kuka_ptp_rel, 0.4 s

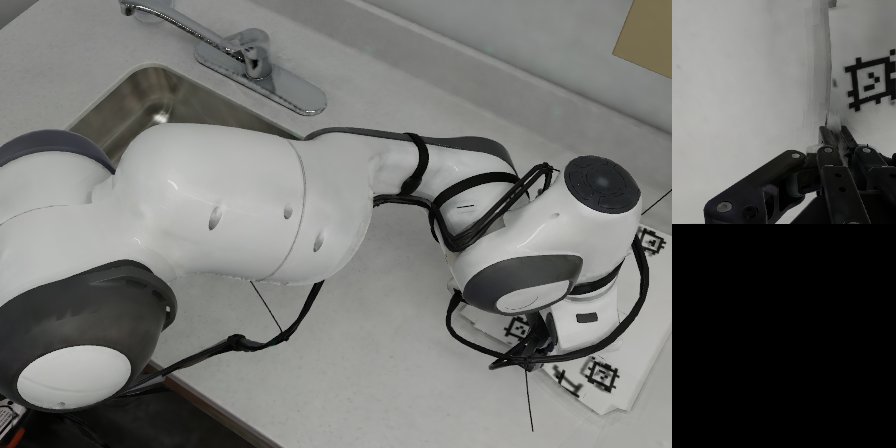R joints -30 36 -14 -88 7 127 55, 533 -474 41, 0 -5 -100, 99 -16 1, 9. Camera 65 -455 926, 48 28 -83, 50 -87 0

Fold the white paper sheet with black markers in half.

PTP_REL {A1 -0.60, A2 -8.47, A3 -1.52, A4 -10.99, A5 -0.49, A6 4.25, A7 -3.28}
GRIP(0.0)
